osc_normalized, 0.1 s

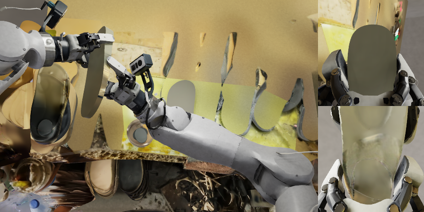R 491 138 276, 42 74 53, -4 60 -80, 98. L 564 132 260, 43 -72 -55, 4 -59 81, 91. Camera 144 29 868, 39 -6 -92, -2 -100 6

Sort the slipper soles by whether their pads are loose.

[0.000, 0.000, 0.000, 0.000, 0.000, 0.000, -0.04, 0.000, 0.000, 0.000, 0.000, 0.000, 0.000, 0.04]
